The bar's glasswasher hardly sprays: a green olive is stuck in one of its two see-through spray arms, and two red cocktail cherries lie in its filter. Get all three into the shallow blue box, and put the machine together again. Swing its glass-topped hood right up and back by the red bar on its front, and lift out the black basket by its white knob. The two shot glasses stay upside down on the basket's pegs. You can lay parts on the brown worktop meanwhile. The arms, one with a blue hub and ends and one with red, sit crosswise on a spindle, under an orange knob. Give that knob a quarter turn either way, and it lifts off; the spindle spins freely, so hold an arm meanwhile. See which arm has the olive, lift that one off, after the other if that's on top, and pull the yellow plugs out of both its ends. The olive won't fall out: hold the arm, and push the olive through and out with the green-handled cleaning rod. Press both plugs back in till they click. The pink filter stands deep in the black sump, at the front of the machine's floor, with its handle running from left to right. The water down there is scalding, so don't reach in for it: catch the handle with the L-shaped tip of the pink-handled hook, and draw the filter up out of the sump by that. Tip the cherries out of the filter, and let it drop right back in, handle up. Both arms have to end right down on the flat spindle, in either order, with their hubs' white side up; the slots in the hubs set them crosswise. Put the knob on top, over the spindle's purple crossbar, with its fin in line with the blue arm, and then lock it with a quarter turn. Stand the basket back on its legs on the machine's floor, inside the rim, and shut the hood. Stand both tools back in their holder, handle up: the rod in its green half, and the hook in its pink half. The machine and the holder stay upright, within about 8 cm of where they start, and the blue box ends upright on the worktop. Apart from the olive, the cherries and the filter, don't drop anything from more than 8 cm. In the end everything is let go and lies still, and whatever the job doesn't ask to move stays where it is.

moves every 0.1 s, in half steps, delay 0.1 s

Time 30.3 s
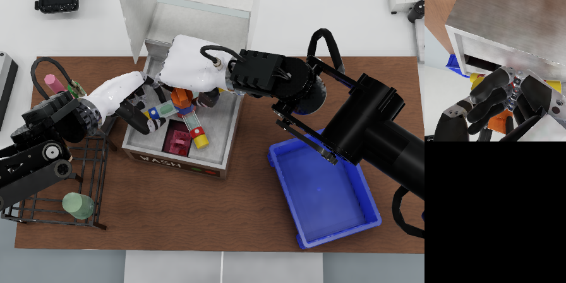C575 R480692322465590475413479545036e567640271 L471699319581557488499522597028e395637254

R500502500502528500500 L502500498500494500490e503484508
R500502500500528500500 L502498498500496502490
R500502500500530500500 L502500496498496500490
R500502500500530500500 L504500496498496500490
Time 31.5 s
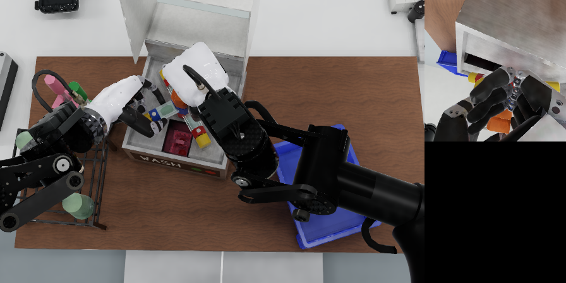C575 R480693323459591499452479585039e562653268 L472699318582558497488522597027e396633256

R494500497498500502514
R489498493498498504505
R492498495
R492498495
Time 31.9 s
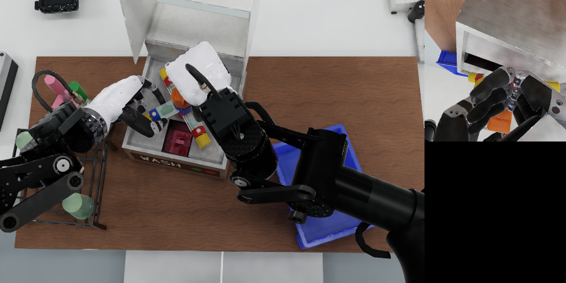C575 R481693323458591500454479586053e561656266 L472699318582558497488522597027e396633256

R492496497
R492484497500494502500
R492474497500492502500
R494472497500492502500 Le505482508
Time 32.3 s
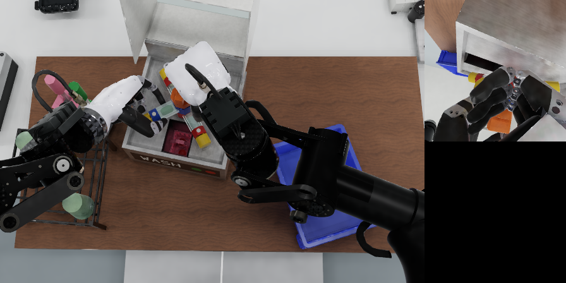C575 R481692323458591499452479585053e561655267 L472699318582558497488522597027e396632256

R494476497498492502500 Le505478510
R494484497
R496486496500486502500
R496488496498476502500
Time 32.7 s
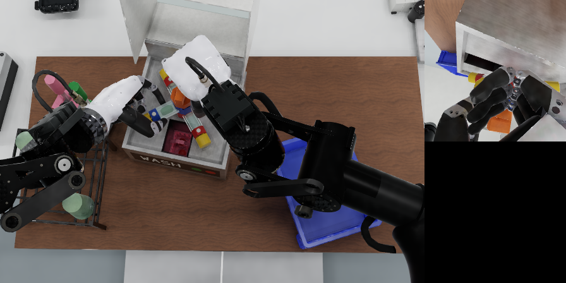C575 R480688323458591497448479583054e563653268 L472699318581558497488522597027e397630257

R500486500500476500500
R498488500500472502500 Le505482508
R496492498500464502500 Le507480509
R500494502500464500500
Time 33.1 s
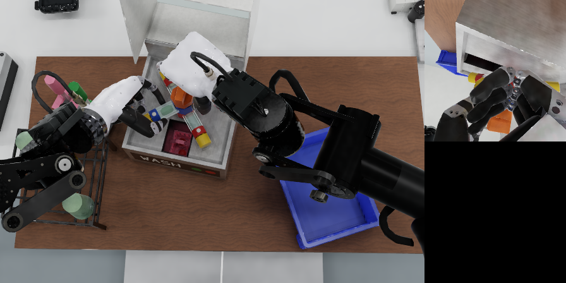C575 R480687322459591488432479570054e567647269 L472699318582558497488522597027e397628257

R500496502500464500500
R498496502500462502500
R498496502500462502500
R498496502500464500500
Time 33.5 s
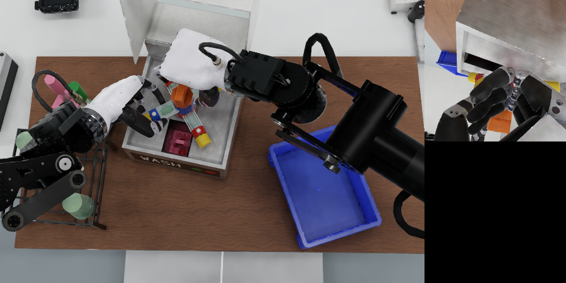C575 R481687323464591477415479549054e568641270 L472699318581558497488522597027e398627258

R494500499498462500500 Le507484507
R492500497498470500500 Le507482507
R492502499500478500500
R490498495500488502500
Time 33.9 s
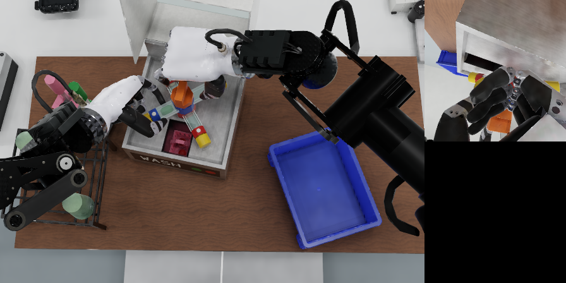C575 R482687323471591470406480528054e564638271 L472699318582558497488522597027e398625259

R492498495
R491496493
R491496493
R493496493
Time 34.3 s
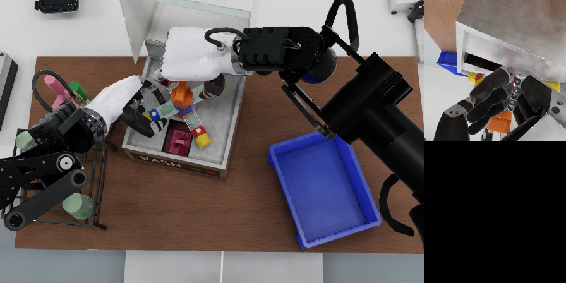C575 R481688323472591469406479525054e562637272 L472699318581558497488522597027e398625259

R493496495
R493498495
R493498495
R491496493
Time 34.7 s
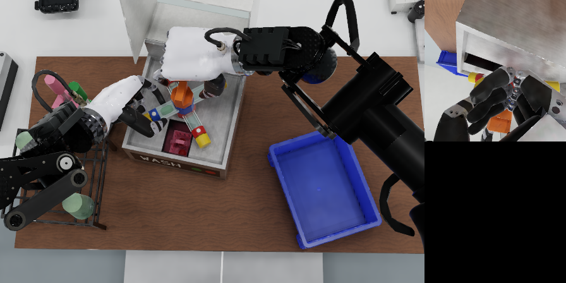C575 R481688323472591469406479526054e562637272 L472699318581558497488522597027e398625259

R491496493
R491496493
R493496495
R493496495
R493498495
R493498495
R493498495
R494498497
R494498497
R496498496
R496498496
R496498496
R496498498
R496498498
R498498498
R498498498
R498506498
R498514498
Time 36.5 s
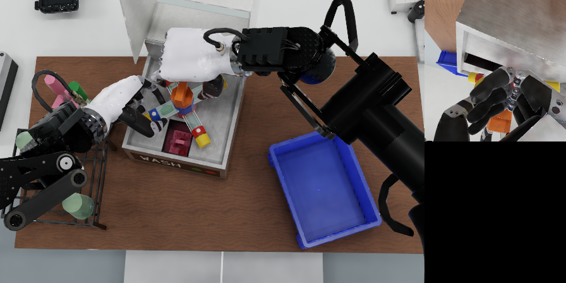C575 R481688323471591469406479525054e562638272 L471699318581558497488522597027e398625259

R498518498500498500500
R498514498
R498514496
R498516496
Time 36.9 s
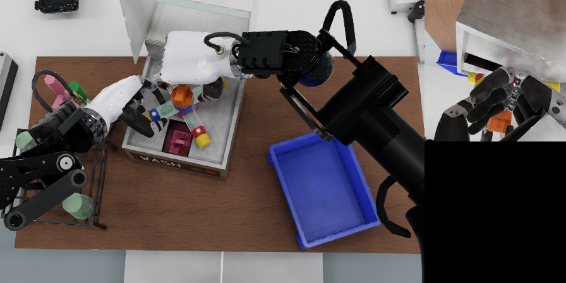C575 R481690323471591469405479525054e561639271 L471699318581558497488522597027e398625259

R498514498e492492503
R498506500500498500474e492488503
R502502502502498498474
R498500498500498500489
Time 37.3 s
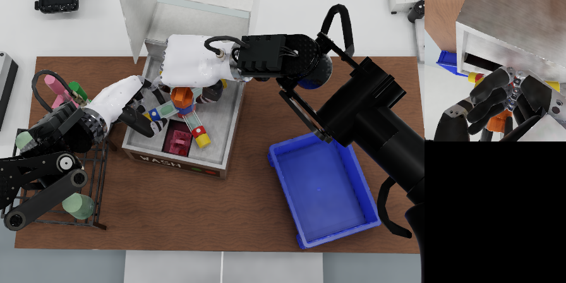C575 R480692323471591469405479524041e561638272 L471699318581558497488522597027e398625259

hold
hold
hold
R500500498500508500500
R500500498500518500500
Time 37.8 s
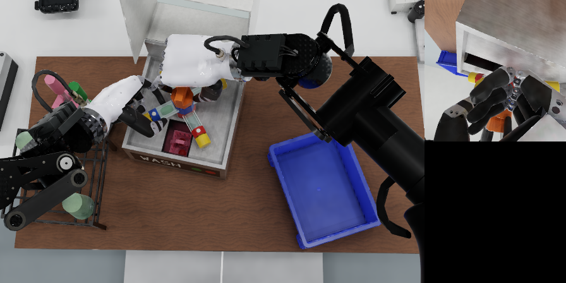C575 R480692323471591469406479525036e561638271 L471699318581558497488522597027e398625259

R500500498500524500500
R500500498500524500500
R500500498500526502500
R502500498500526502500
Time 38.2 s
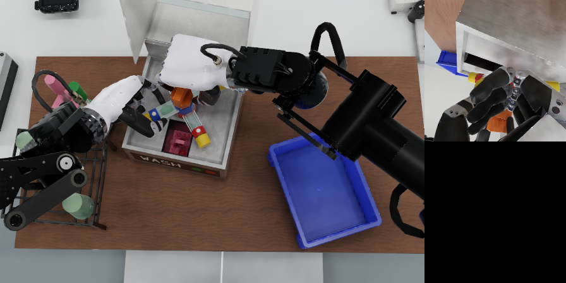C575 R480692323467591474411479541036e566639271 L471699318581558497488522597027e398625259

R500500498500526500500
R500500498498528500500
R500500498500528500500
R500500498500528502500
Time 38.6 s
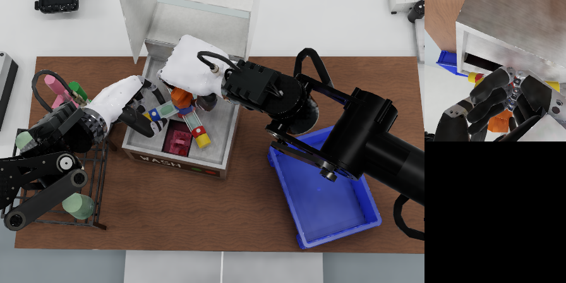C575 R480692323462591482421479558036e568642270 L471699318581558497488522597027e398625259

R500500498500528502500
R500500498500530500500
R500500498500528500500
R498500498500526500500e482512500
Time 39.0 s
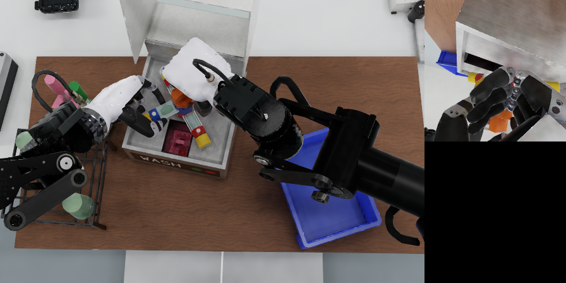C575 R480692323459591491436478574036e567647269 L471699318581558497488522597027e398625259

R498500498498526500500e480510500
R498500498500526500500
R498500498500524500500
R498500498500522500500
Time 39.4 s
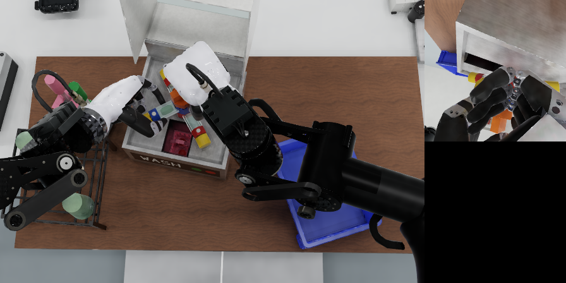C575 R480692323459591499450479584036e562652268 L471699318581558497488522597027e398625259

R498504496495516507500
R498504496495506507500
hold
hold
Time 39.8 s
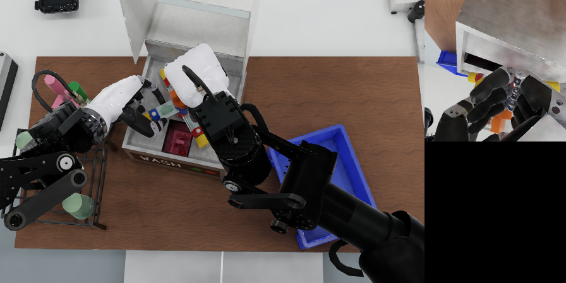C575 R480692323458591501457479588036e554667260 L471699318581558497488522597027e398625259

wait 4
R498494500
R498488500
R498488500
R500488500
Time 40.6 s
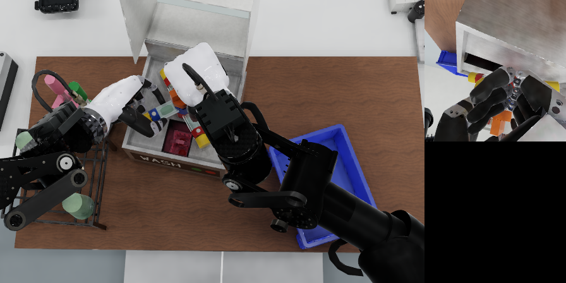C575 R480691322458591501458479588036e553667260 L471699318581558497488522597027e398625259

R500486500
R500488500
R500486502
R500484502
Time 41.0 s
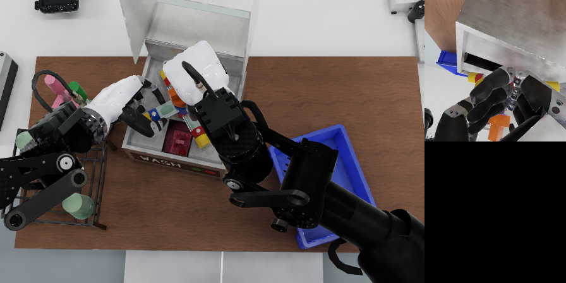C575 R480689322458591500457480588036e553666260 L471699318581558497488522597027e398625259

R500488502
R500494502
hold
hold
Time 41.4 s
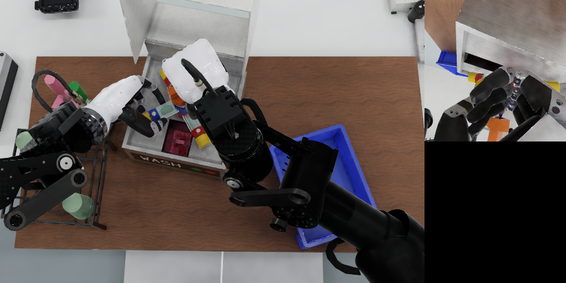C575 R480688322458591501457479588036e552667260 L471699318581558497488522597027e398625259

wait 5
R508492477502498502468 L502500498498500498520
R514486457505496506468 L502500498498500498520
R532500451505494510468 L496484498502502500514
R550514457507494509490 L486466505506502501505
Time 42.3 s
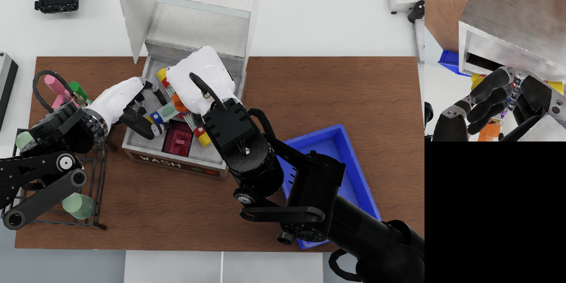C575 R482686317455589502456475586036e555671256 L472699317582557495489523597036e398625259

R554518471507496505490 L485464509506502501500
R557522481504494504490 L491472509510504503507
R565526488504494504490 L499478508514508503507e500480500
R574532493504498502490 L501482508514508503505e502482502
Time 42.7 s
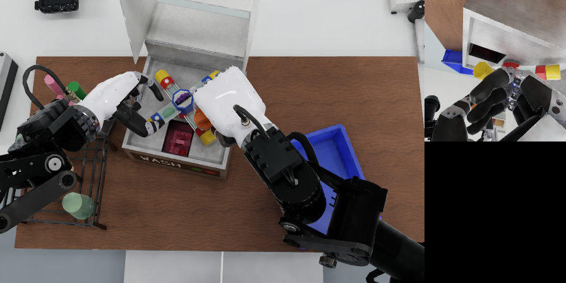C575 R492688311450587504453469583036e569676250 L471694317581559495493518598040e396622257

R570534498504498500490 L507480513518510504507
R569538506 L509488511520512504507
R569538510 L513492507518514504505
R566542514500502496490 L513494507517514507508
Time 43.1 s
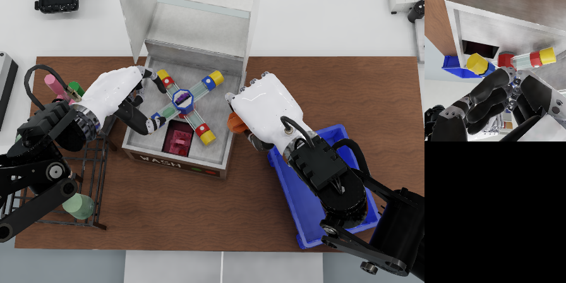C575 R506694312449586506452466581036e585674244 L472691318579562496501505600044e397620257

R564546520499504494490 L515494509519514506507
R560548521499504494490 L515494511520514504505
R552552525499506492490 L513496509518514504505
R545556530497506490490e515480511 L513500509516514505500
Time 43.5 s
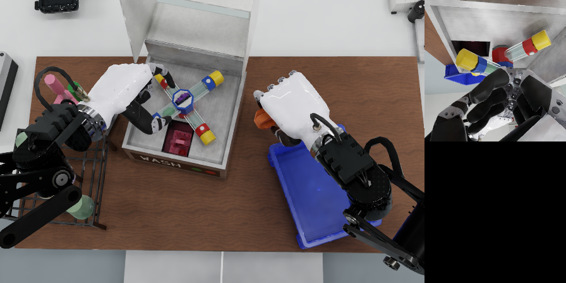C575 R518703316452587507453467582036e592672240 L475689319575565496512492599049e398620259

R539556531495506490490e510478517 L513500509517514507500
R535554537497508488490 L513502509517514507500
R523558538495508490490 L513502511516514505500
R513554533495506492490 L511504511514512503500
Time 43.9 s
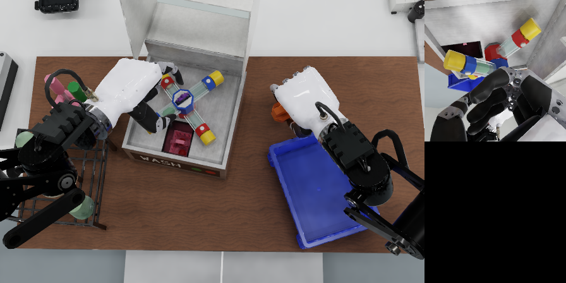C575 R525714323459591507455473585036e592669243 L478689320572569496524481595050e399621260

R507548530497504492490 L507506507508506503500e500520500
R502540524497504494490e480490528 L503506506504502502500e498518498
R500532518498504496490e486486527 L498512502502500500500
R503524516499502494490 L500508502504502502500
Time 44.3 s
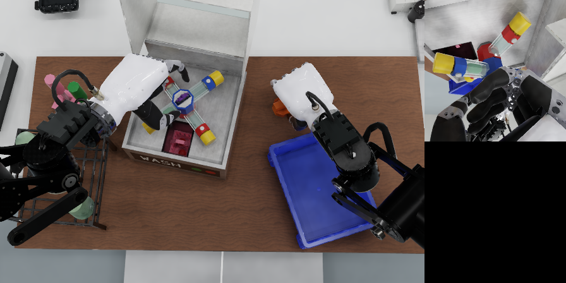C575 R526724329463593507457477587036e588669247 L480690322571570496528476593050e400623260

R499518508 L500504502
R499516506 L498502504
R498516504 L498500504
R500514504500502498490
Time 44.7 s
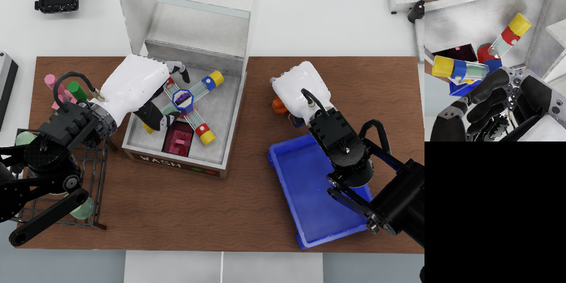C575 R527727331465593507458478588036e586669249 L480691321570571496530476592050e400624260

R498512502e495490512
R498512502e497488512
R504508504 Le495512494
R506510501 Le493512495
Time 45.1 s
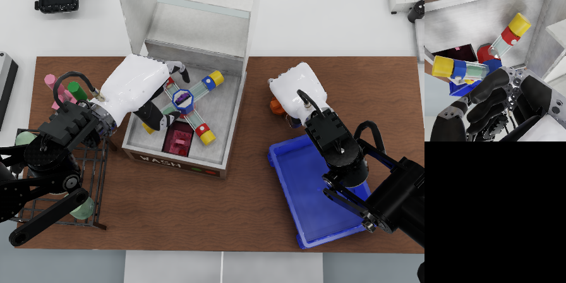C575 R526729332466594507458478588036e584668251 L480690322570571496530475592050e400624260

R502512500 L494508501
R500510498 L494504503
R500506498 L496500502
hold
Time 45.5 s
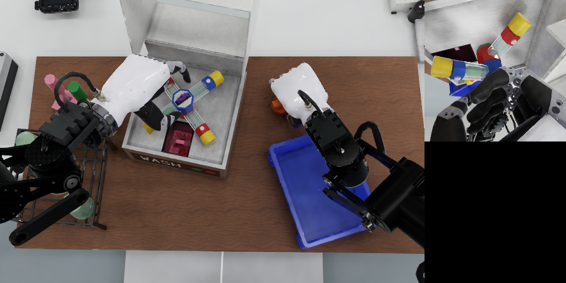C575 R527731332466594507458478588036e584668251 L480691322570571496530475592050e400626260

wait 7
L500512502500492500500
L500522504500486500500
L508526495498490498500
L508522495498494498500
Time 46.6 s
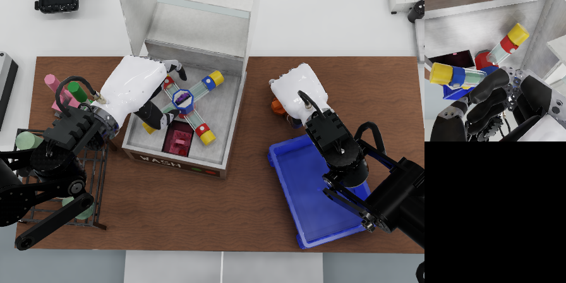C575 R527731332466594507458478588036e584668251 L479693323571571502523475594050e400627260

L506516495498496500500
L504512498498496500500e500522496
L504514496498494500500e497526494
L499522494498494500500
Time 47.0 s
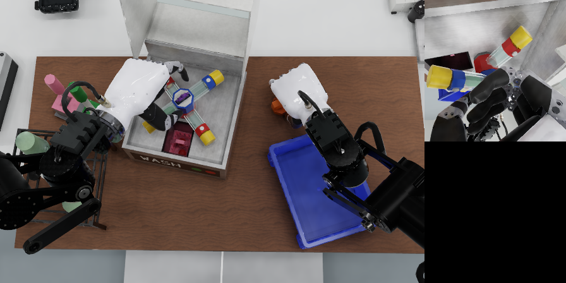C575 R527731332466594507458478588036e584668251 L480694324571570505519474595050e401630261

L501524494496494502500
L500524496496494502500
L506508497
L502506498500500500460
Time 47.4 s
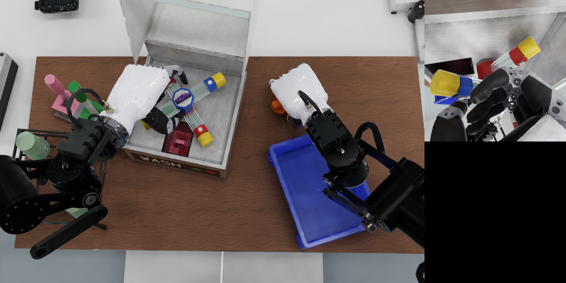C575 R527731332466594507458478588036e584668251 L480698323570571507515475596051e402633261

L502502498500500500460e498512496
L502502500500500500467e498510496
L502502498500500500467
L502502500500500500467
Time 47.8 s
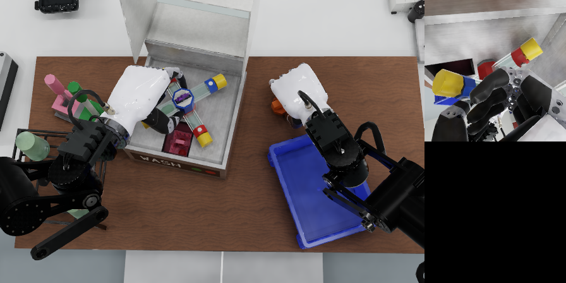C575 R527731332466594507458478588036e584668251 L480698323570571507515475596036e401634260

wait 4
R500500500498500500525 L502482498
R500500500498500500525 L500464498
R500470496498500500519 L500446498
R499442490498500502506 L500444496
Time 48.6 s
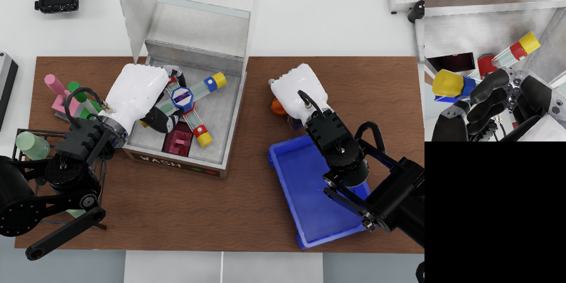C575 R526731331466594506458479588049e585668251 L479694322570571507514476596036e400632260

R500430480497500506500 L498458476504506498490
R499438466493500509500 L501464462510512495490
R500500500500500500500 L500500500500500500490
R500500500500500500500 L500500500500500500490
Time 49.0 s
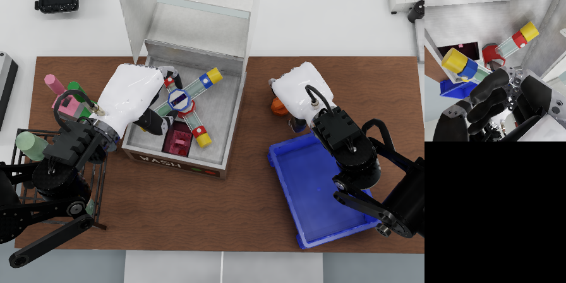C575 R525720327462593503458480589051e590665250 L478689320570571507516475596018e397628258

R497492486 L504500496
R500484498 L503496492
R506500501
R504498502
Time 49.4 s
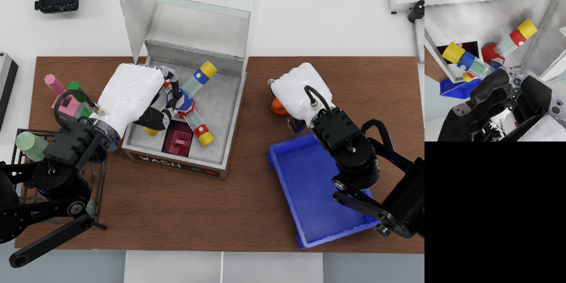C575 R525720326462592502458481589051e590665250 L478689320570571507517474595001e397628258

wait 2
R504498502 L500496500500500500527
R504498502 L500492500500500498527
L496494502499498494528
L494496503501494488517
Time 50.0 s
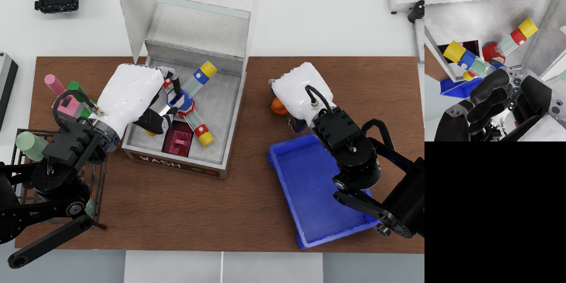C575 R525720326462592502458481589051e590665250 L478688319571570507516474595023e397628257

L490504503501492484519
L490508503499492484514
L492512505499492488513
L498516504499494490509e495540484
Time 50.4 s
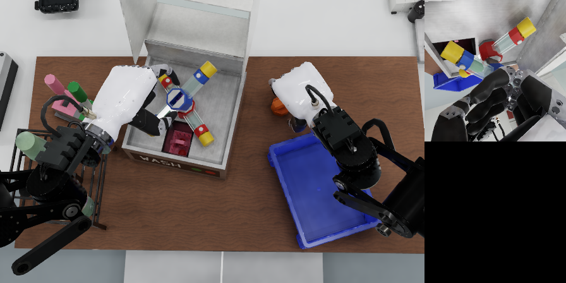C575 R525719326462592502458481589051e590665250 L477688320577563511509472596044e396631256

L504518502497498494505e497542486
L501532494
L506518499
L508512501
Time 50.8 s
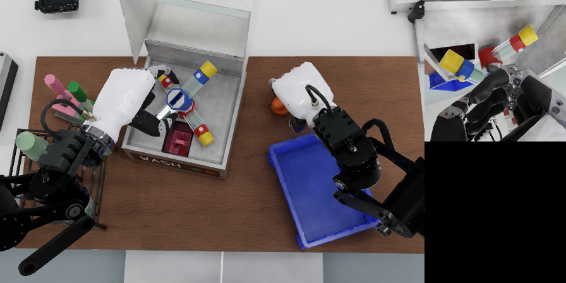C575 R525719327462592502458481589051e590665250 L477691321579560512506473596048e395637254

L506508501e501522494
L506510499e501526490
L502520498
L504514500
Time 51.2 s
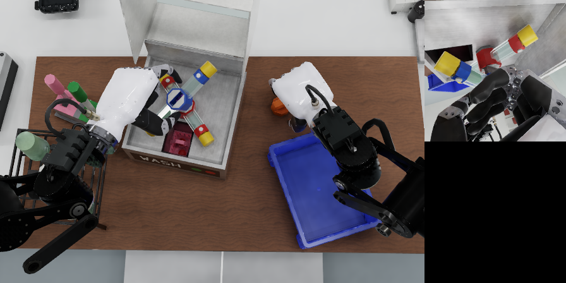C575 R525719327462592502458481589051e590665250 L478692322579560512506472596048e396640253

L504504500500500498460
L504502500500500498460
L502502500500500500468
L502502500500500500469
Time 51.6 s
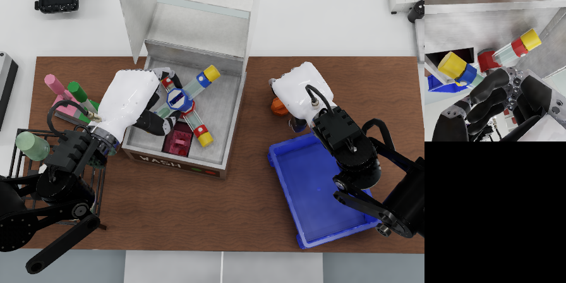C575 R525719327462592502458481589051e590665250 L478694321579560512506472596035e396641253

L502502500500500500469
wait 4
L502498500497502506490
L500498500493502513490
L500496500491504515490
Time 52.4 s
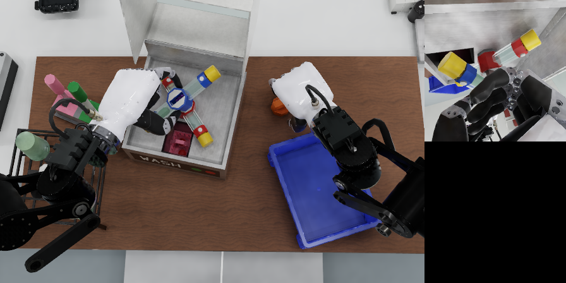C575 R525719327462592502458481589051e590665250 L478694322577562511507474596035e396640254

L500494500491504515490
L500500500500500500490
L500500500500500500490
L498504498
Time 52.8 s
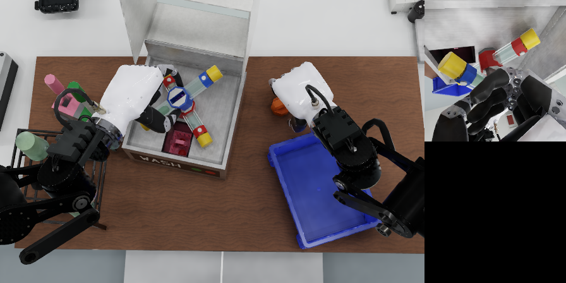C575 R525719327462592502458481589051e590665250 L479693322574567508510477597035e397638255

hold
hold
hold
L500498502495502507490
L502496502491502513490
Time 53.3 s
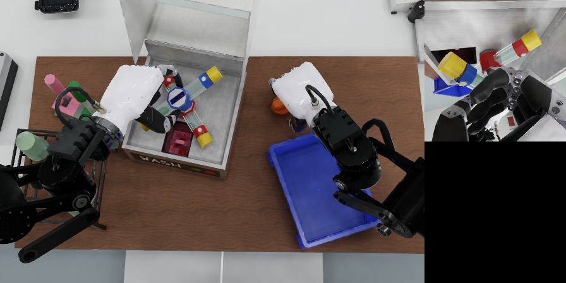C575 R525719327462592502458481589051e590665250 L479693322573568507511479597035e397637256

L502496504491504515490
L502496504493506515490
L502496504493508517490
L504494504491508517490
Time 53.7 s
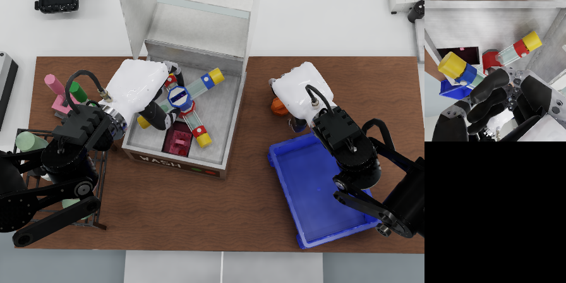C575 R525719327462592502458481589051e590665250 L479692322565576500516486598035e399633258

L505494506493510515490
L505494506493512515490e518466519
L505494506493512517490e522462520
L505492506495514516490
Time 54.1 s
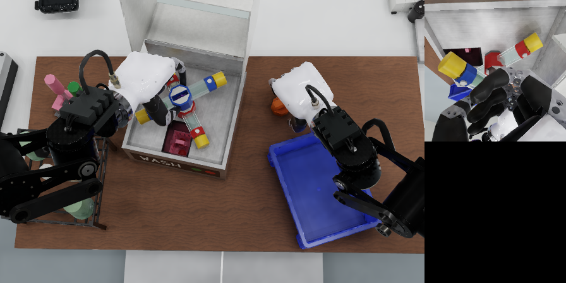C575 R525719327462592502458481589051e590665250 L479692322556582490525495597035e402628262

L502494504499508508490
L502496504
hold
hold
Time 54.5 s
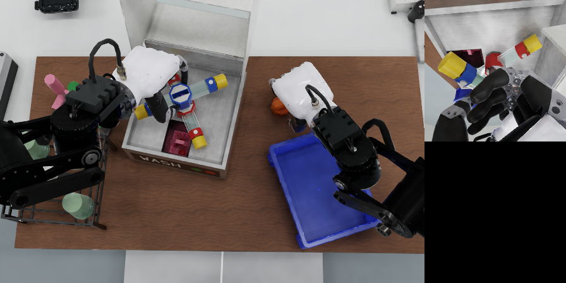C575 R525719327462592502458481589051e590665250 L480692323551585486529498596035e404625263

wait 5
L502496500
L502494502
L502490502
L500488500
L500488500
L500490500e504480502
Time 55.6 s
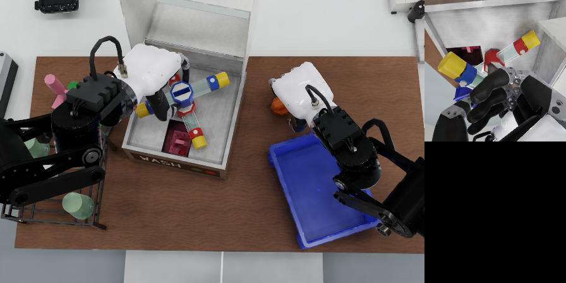C575 R525719327462592502458481589051e590665250 L480690323551585486529498596035e404624264

L500490500e504476504
L502482504
L500484502
L498492498
